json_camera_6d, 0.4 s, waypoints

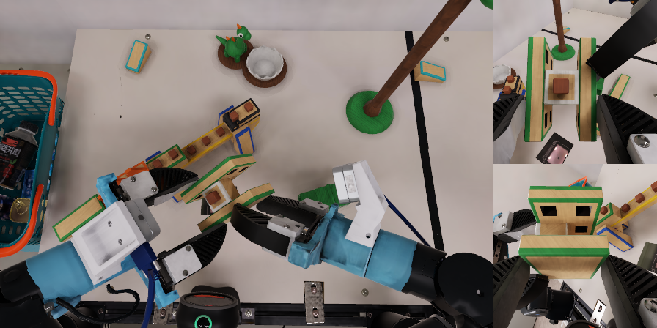R 10 60 457, -87 -27 41, 45 -9 89, 63. L -58 55 450, 76 -34 55, 51 84 -18, 63. Camera 690, 0 -28 -96
{"right": {"position": [0.010, 0.060, 0.457], "rotation": [0.204, -0.957, -0.206, 0.452, -0.095, 0.887], "gripper": 0.063}, "left": {"position": [-0.058, 0.055, 0.450], "rotation": [0.402, -0.424, -0.812, 0.513, 0.838, -0.184], "gripper": 0.063}}

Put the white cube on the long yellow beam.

{"right": {"position": [0.010, 0.060, 0.456], "rotation": [0.204, -0.957, -0.206, 0.451, -0.095, 0.887], "gripper": 0.079}, "left": {"position": [-0.058, 0.055, 0.451], "rotation": [0.404, -0.418, -0.814, 0.510, 0.841, -0.178], "gripper": 0.022}}
